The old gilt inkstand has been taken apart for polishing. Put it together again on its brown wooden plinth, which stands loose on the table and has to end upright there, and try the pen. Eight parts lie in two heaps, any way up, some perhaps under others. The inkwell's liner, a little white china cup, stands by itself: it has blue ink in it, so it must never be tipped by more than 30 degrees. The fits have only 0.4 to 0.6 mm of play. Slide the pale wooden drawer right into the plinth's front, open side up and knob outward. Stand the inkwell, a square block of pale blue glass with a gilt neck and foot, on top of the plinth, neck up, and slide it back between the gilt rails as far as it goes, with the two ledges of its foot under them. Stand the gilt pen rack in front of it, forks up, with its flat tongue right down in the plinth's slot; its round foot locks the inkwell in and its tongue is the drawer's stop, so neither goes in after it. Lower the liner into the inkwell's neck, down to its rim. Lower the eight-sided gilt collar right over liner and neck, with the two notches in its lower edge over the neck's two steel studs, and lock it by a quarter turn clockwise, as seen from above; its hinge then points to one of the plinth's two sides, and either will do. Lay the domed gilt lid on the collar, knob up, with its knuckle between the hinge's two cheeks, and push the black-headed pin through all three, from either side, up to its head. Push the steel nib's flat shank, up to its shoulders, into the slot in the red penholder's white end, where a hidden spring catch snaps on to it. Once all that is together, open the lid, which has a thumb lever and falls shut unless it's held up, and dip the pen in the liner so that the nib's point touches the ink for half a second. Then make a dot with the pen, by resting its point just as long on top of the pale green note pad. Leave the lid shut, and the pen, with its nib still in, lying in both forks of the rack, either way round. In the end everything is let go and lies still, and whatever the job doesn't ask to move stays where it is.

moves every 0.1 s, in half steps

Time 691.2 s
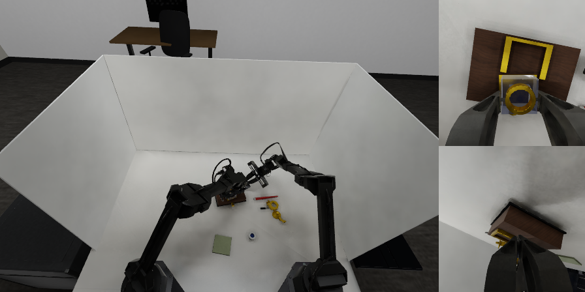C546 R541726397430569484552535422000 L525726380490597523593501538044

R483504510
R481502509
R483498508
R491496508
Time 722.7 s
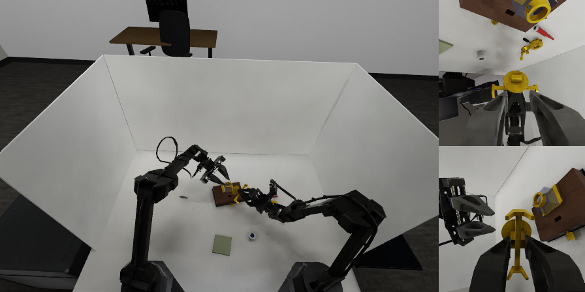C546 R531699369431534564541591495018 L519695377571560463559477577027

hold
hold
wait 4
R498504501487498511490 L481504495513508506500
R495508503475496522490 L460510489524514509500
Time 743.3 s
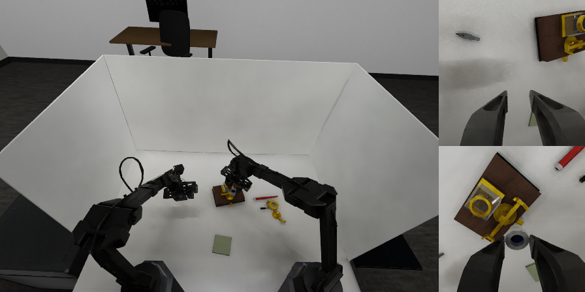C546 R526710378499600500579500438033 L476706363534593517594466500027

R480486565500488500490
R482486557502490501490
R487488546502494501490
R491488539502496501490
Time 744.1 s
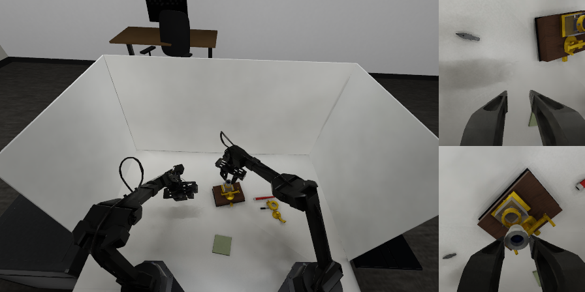C546 R521709389499600499584500446033 L476706363534593517594466500027

R500506521502500501490
R499506518
R499506518
R499502516502500501490
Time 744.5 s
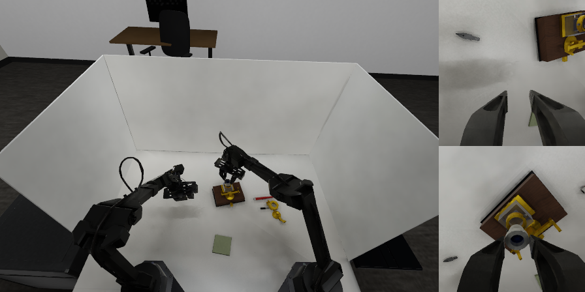C546 R520711390499600499585500447033 L476706363534593517594466500027

R503498511
R506496510
R506492510
R506492510
R506492510
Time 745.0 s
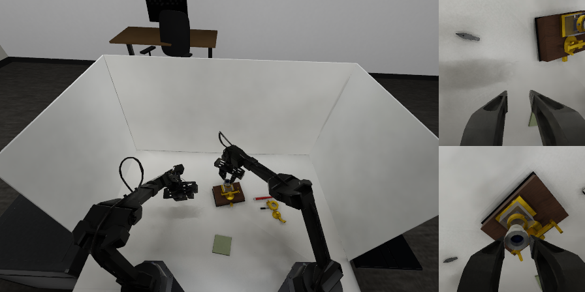C546 R520711391499600499585500447033 L476706363534593517594466500027

R504494509
R503496505
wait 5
R502502499
R506508500501500502490
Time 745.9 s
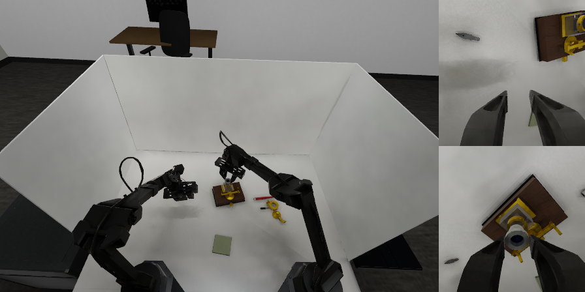C546 R520711392499600500585501447033 L476706363534593517594466500027

R504506499
hold
R500494500
R502494499
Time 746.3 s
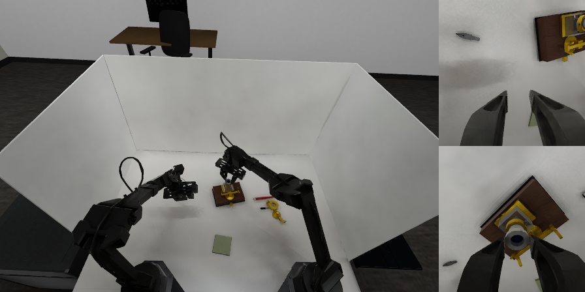C546 R521713392499600500585501447033 L476706363534593517594466500027

R502494499
R500492500
R500492500
R500494500
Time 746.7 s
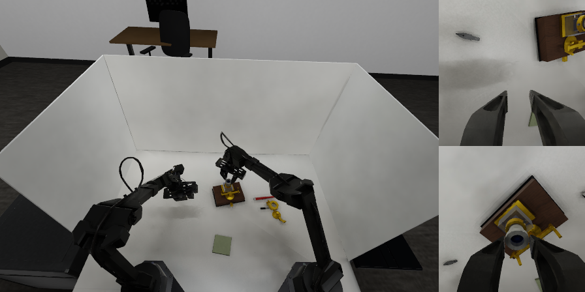C546 R521712392498600500585501447033 L476706363534593517594466500027

hold
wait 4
R500500500
R498500501499500498490
hold
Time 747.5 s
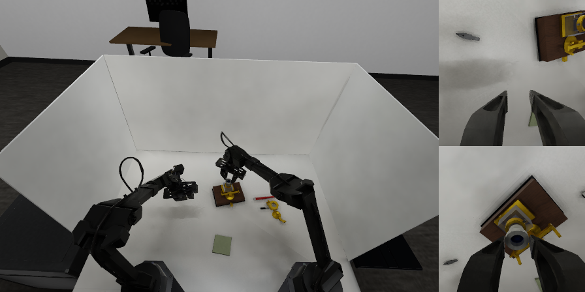C546 R521712392499600500585501447033 L476706363534593517594466500027

R496500501
R496506501
R498510499
R498512499
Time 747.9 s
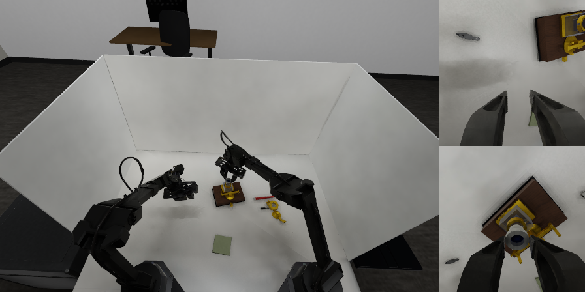C546 R521711392498600501585502447033 L476706363534593517594466500027

R499514498
R499514498
R499514498
R499516498
R501518498
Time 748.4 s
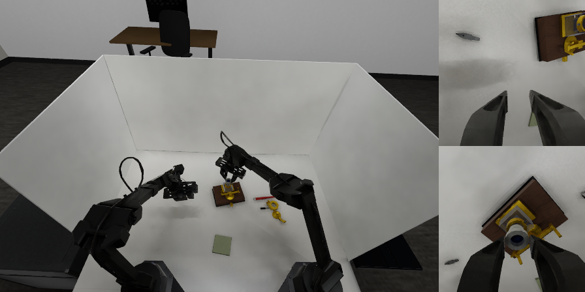C546 R521711392498600501585502447033 L476706363534593517594466500027

R501518498
R501516496
R501514496
R501512496
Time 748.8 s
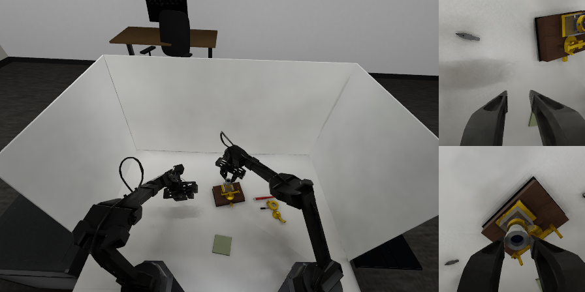C546 R521712392498600501585502447033 L476706363534593517594466500027

R501512496
R501510496
R501506498
R501506496
R501506496
R499506498
R499506498
R502504499
R501504498
R499504498
R501504498
hold
R499504498
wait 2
R499504498
R499502498
R499500496
R499500496
R498500493
R498498493
